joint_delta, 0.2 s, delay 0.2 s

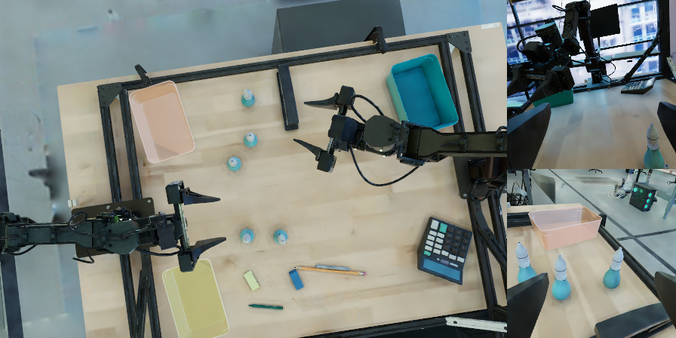R joints -16 99 47 34 9 -4, 173 -6 166, 44 84 -32, 90 -42 11, 80. L joints -6 1 0 4 -7 11, -12 218 206, -1 -100 4, -98 0 -18, 80. Camera 34 131 1009, 6 -1 -100, -15 -99 0

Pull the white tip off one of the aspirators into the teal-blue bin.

R510660585546436527500
